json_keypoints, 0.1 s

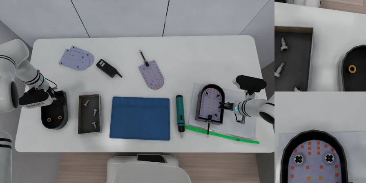R 325 -359 59, 21 -2 -98, -20 -98 -2, 3. L 326 376 89, -21 -5 -98, -22 98 -1, 31. Camera 157 -2 852, 28 4 -96, 2 -100 -3
{"right": {"points": [299.9, -356.8, 176.1, 327.4, -347.8, 59.1, 322.8, -370.5, 58.5]}, "left": {"points": [350.6, 381.9, 206.0, 320.0, 400.6, 88.6, 331.3, 350.6, 88.9]}}

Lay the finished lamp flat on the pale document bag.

{"right": {"points": [299.5, -357.4, 171.1, 326.7, -349.8, 54.0, 322.7, -369.4, 53.5]}, "left": {"points": [350.8, 381.7, 206.1, 320.2, 400.6, 88.7, 331.6, 350.3, 89.0]}}
